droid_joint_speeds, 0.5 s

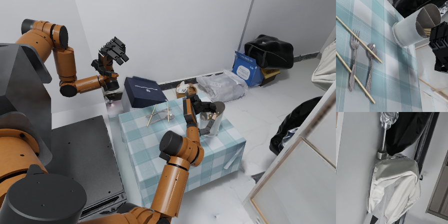R joints 138 -83 67 70 65 -30 35, 696 -193 185, 95 -31 9, -24 -86 -45, 10, tips -96 -83 139, -82 -93 137, -53 -103 135, -37 -90 42, -19 -109 35. L joints -81 -101 -108 108 -142 -78 -60, 340 167 305, 29 -82 -50, 59 -26 77, 84, tips -95 67 155, -127 154 153, -103 174 151, -37 90 43, -19 109 35. Camera 223 -673 794, 30 65 -70, 91 -42 0

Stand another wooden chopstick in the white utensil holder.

[0.00, 0.00, 0.00, 0.00, 0.00, 0.00, 0.00, 0.94, 0.000, 0.000, 0.000, 0.000, 0.000, 0.000, 0.000, 0.000, 0.000, 0.000, 0.000, 0.000, 0.000, 0.000, 0.000, 0.00, 0.00, 0.00, 0.00, 0.00, 0.00, 0.00, 0.44, 0.000, 0.000, 0.000, 0.000, 0.000, 0.000, 0.000, 0.000, 0.000, 0.000, 0.000, 0.000, 0.000, 0.000, 0.000]
